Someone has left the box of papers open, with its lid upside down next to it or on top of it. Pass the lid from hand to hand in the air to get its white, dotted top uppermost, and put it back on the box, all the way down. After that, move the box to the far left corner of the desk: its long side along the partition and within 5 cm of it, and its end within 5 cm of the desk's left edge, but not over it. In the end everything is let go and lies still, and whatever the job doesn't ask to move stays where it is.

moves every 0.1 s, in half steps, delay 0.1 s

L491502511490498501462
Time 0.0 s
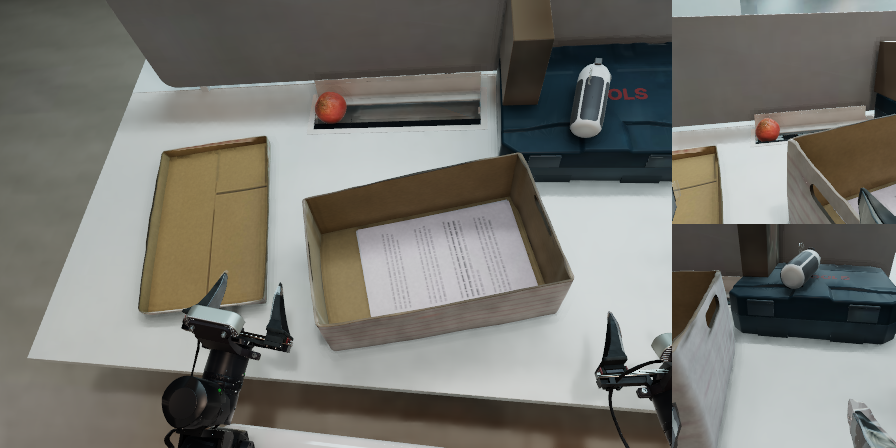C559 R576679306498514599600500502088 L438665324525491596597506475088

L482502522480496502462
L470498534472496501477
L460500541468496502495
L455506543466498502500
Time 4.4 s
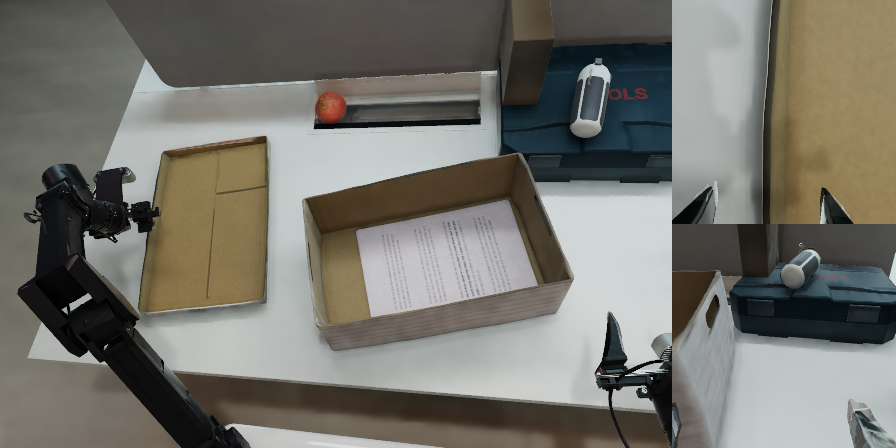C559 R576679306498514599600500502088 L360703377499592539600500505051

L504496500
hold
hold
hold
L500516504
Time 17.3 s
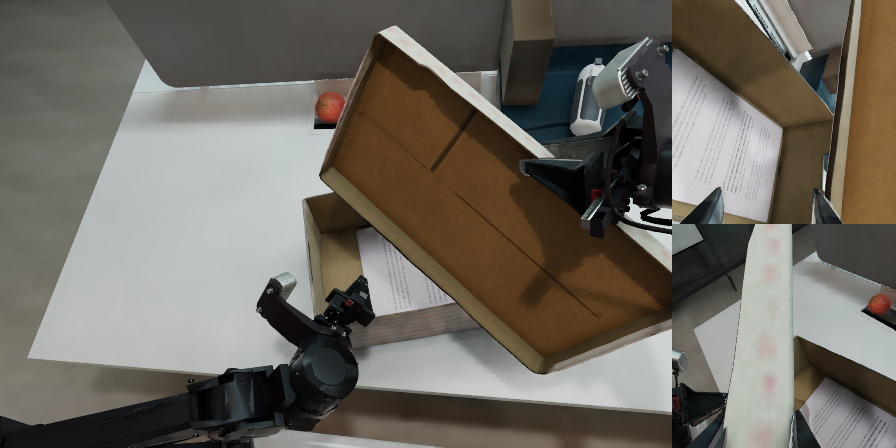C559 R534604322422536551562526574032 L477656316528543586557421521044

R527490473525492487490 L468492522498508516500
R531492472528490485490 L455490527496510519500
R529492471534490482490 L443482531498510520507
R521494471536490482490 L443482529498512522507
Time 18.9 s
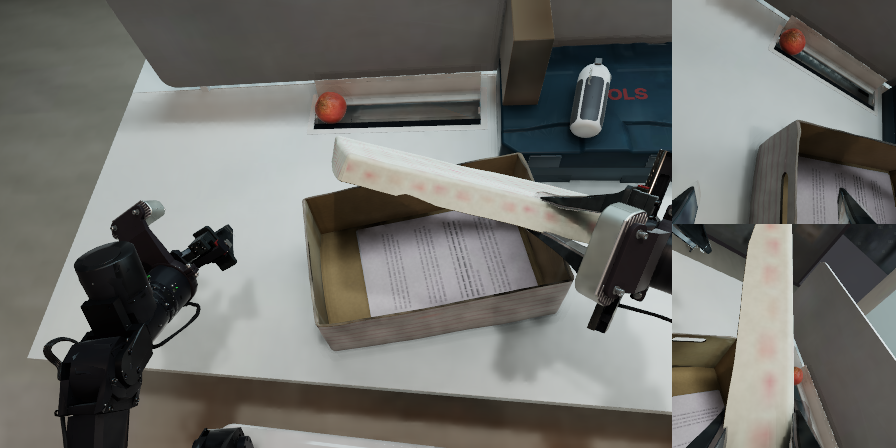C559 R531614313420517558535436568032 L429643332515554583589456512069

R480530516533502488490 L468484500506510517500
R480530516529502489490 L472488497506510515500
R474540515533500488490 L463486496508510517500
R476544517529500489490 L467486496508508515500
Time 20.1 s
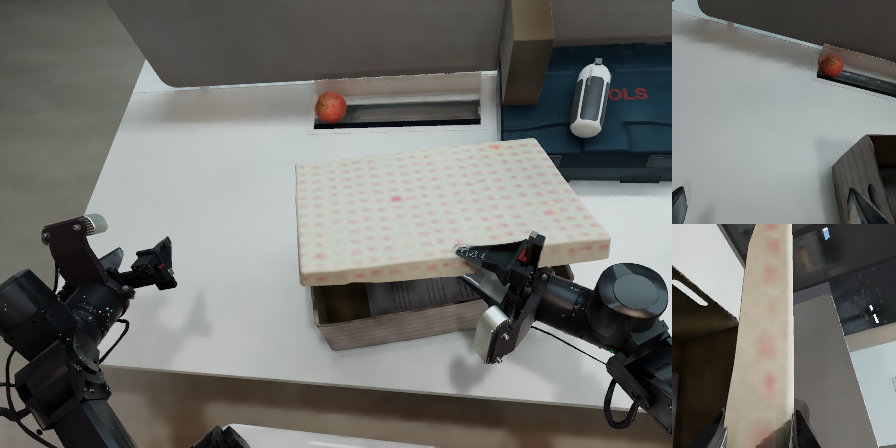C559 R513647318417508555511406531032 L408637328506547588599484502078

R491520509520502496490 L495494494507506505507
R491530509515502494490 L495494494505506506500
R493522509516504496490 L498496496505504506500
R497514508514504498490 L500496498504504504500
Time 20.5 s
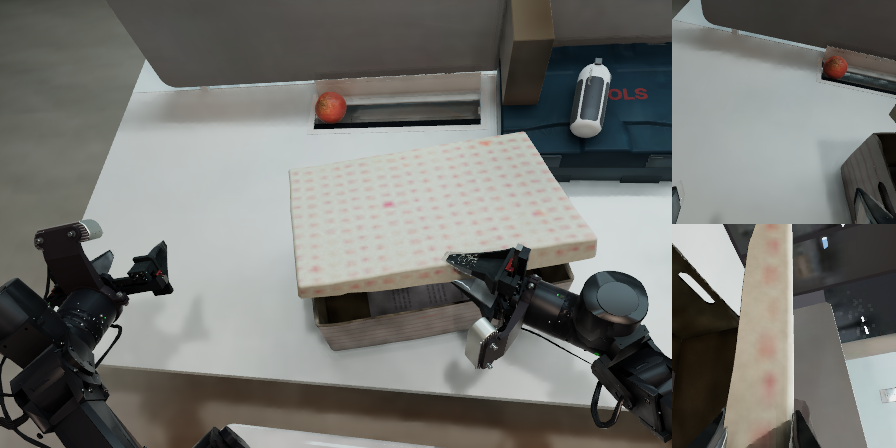C559 R511653318416506553508403524032 L406637326505545589599487501084

R499510508512504499490 L500494498504504504500
R499508506510504499490 L498496498504504504500
R499510506510504497490 L498496498502504504500
R499510506510504497490 L500496498502504504500
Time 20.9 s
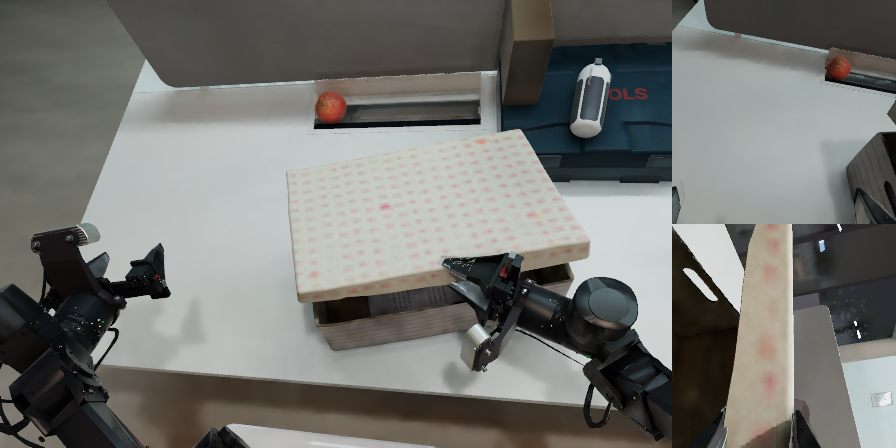C559 R510656319415505553506402519032 L405636326504544590599490501084

R501510508510504497490 L500496498504504504500
R501508506508504499490 L502496498504504502500
R503502506506504499490 L502496500
R503496506504504500490 L504498502
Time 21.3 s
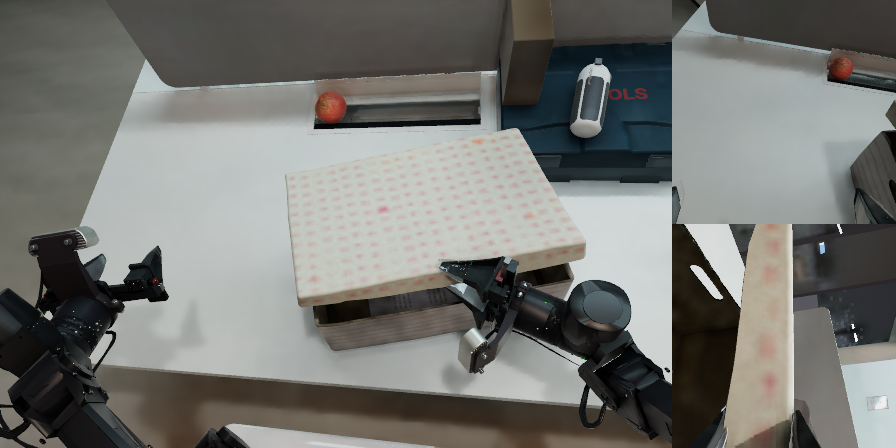C559 R509658319415504553505401516032 L405636325503543590600492500084

R505496506504504500490 L504498502
R505496506504506500490 L504498502
R505496506504506500490 L504498502
R505496506
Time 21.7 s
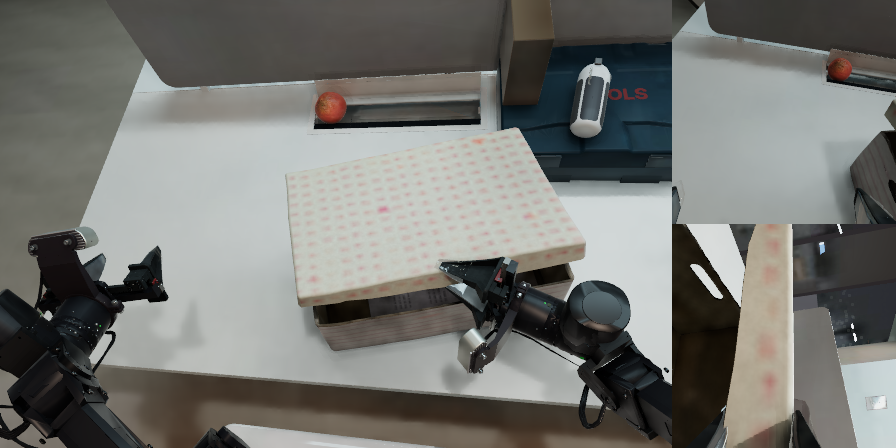C559 R509658319416504553505401516032 L405636325504543590600492500084

R502496502
hold
hold
hold
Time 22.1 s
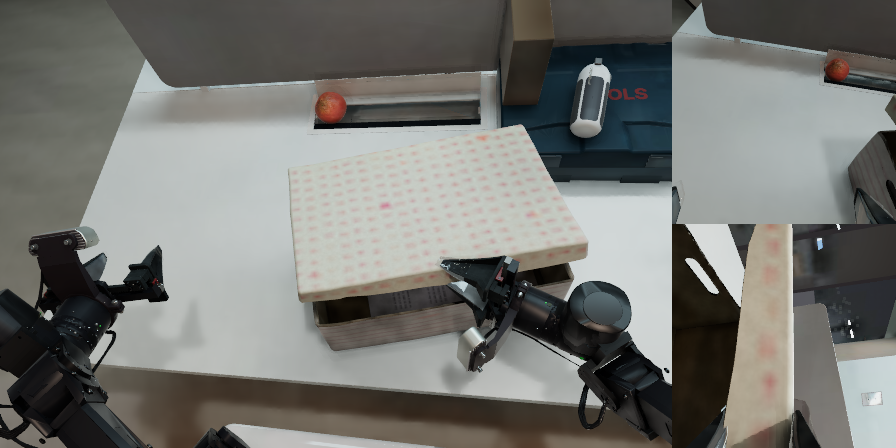C559 R509658319416504555505401514032 L405636325505543590600491499084

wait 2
R502510500504500502490
R506520497506500503490
R506530497506500503490
R504530500506500503490
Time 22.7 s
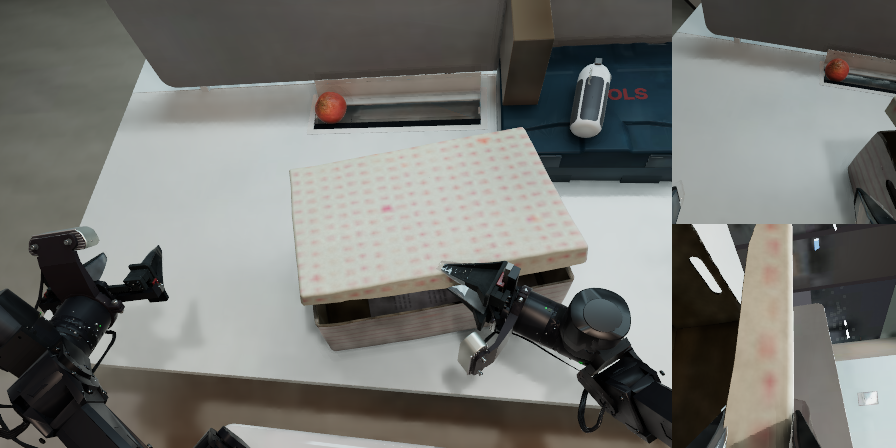C559 R510661319416502555506401512032 L405636325505543590600491499084

R502528500
R500528500
R493522491
R488518483
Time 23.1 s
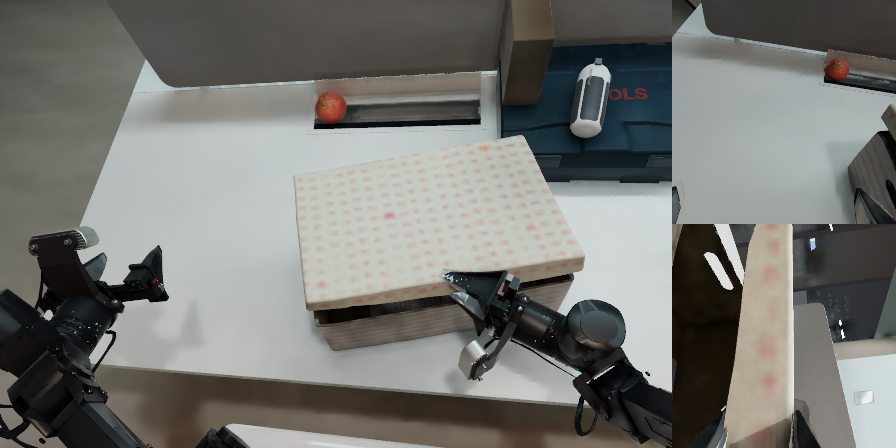C559 R510667319417500555507401510032 L405636325505543590600491499084

R486512479502500496490
R486512479499500494490
R490518487499500492490
R493524493499498490490
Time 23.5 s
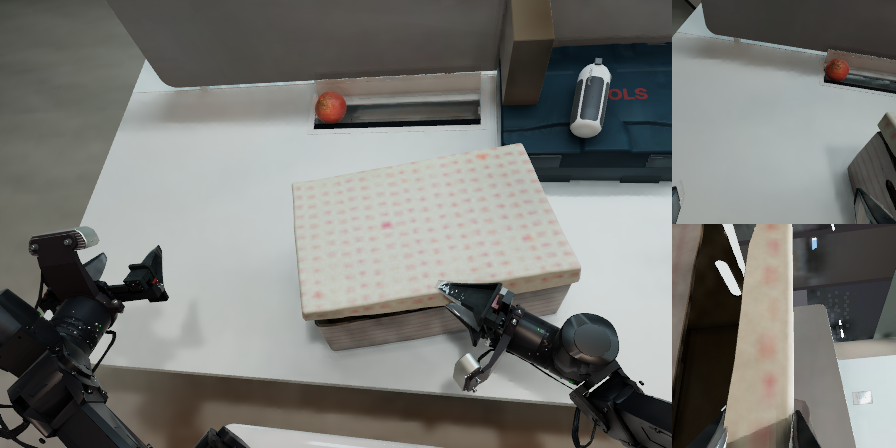C559 R508668315417500556505401509032 L405636325505543590600491499084

R495524494499498490490
R496522496497498490490
R498514496497498494514
R498506498498498496511
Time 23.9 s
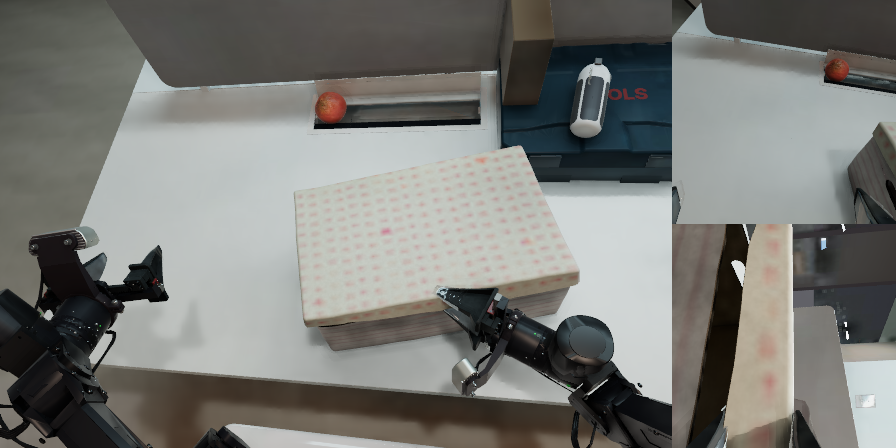C559 R508671315417504556500400508032 L405636325505543590600491499084

R500500484498498498509
R502506468
R501528474494498497500
R501546488492498497500
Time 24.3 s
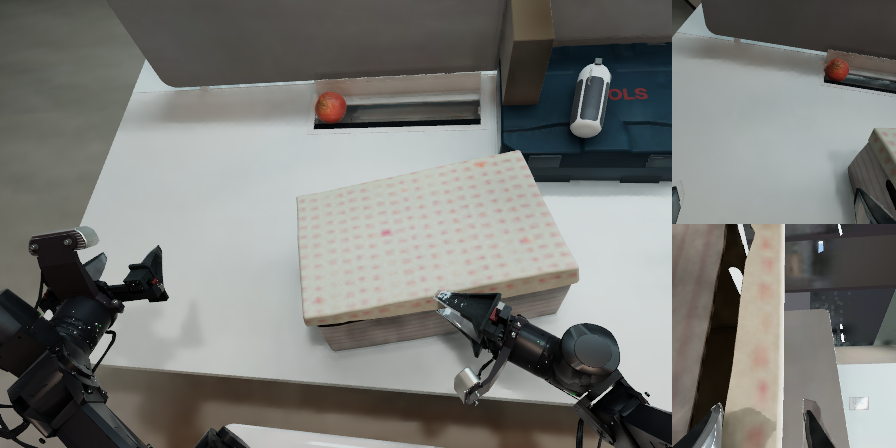C559 R508670311417503555500400506042 L405636325505543590600491499084

R500548496494500499500
R500544498
R500534498
R502530498
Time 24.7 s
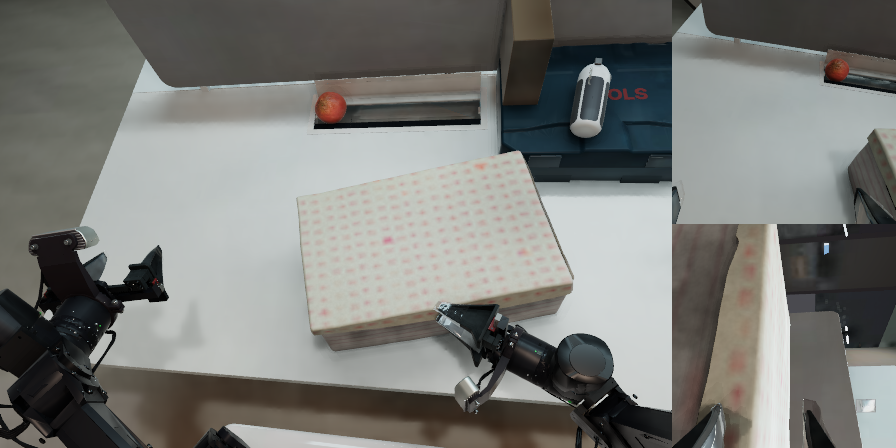C559 R508677310416504555499400507042 L405636325505543590600491499084

R505522473
R508520449494500499500
R521510455483506496518
R535504474473512493518
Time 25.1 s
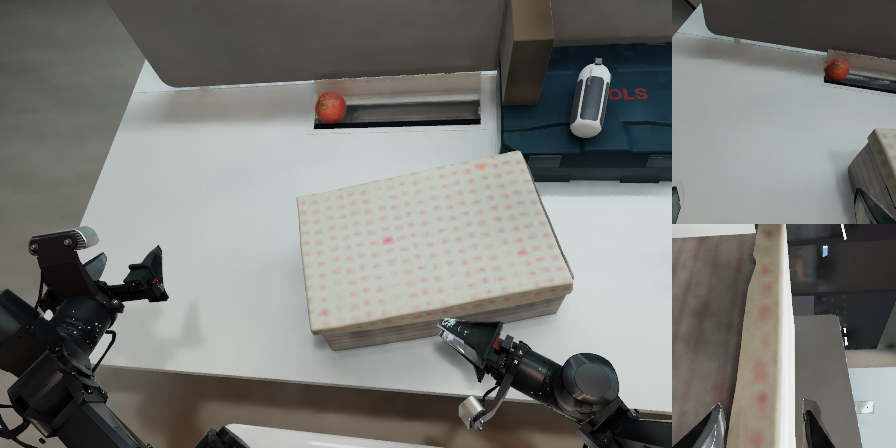C559 R509678304416503555500400506046 L405636325505543590600491499084

R553512488458516489527
R566526495448518486519
R573528502446518486519
R575530504444516488511
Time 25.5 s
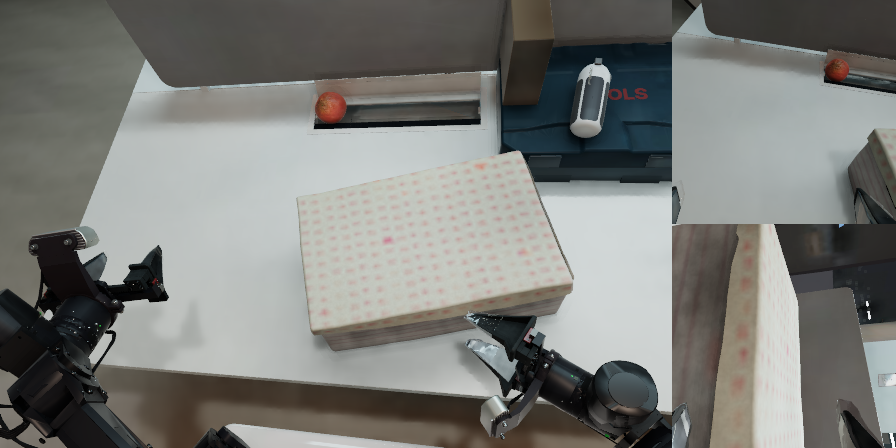C559 R519673303423514562500402522079 L405636325505543590600491499084

R548532499457508491506
R548526501459504495500
R559520507457506497500
R553512504464504498500
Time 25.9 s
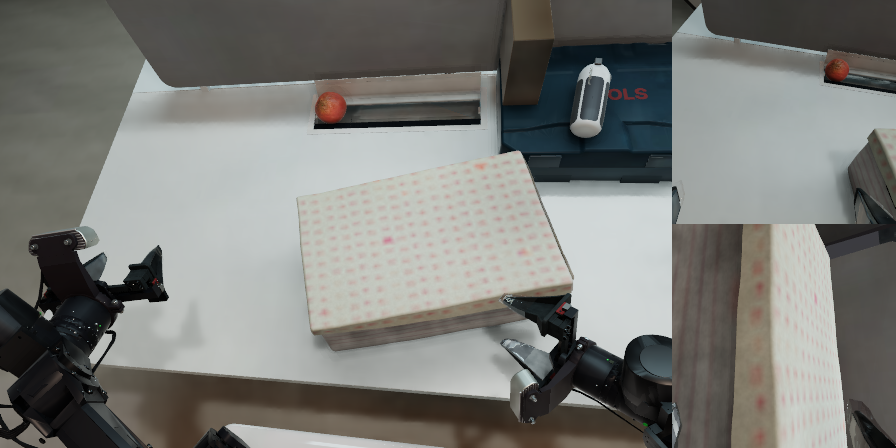C559 R531673306429531564499410543087 L405636325505543590600491499084

R551518504462502498500
R559518509460502499500
R555514508462502500500
R551516508462498502500
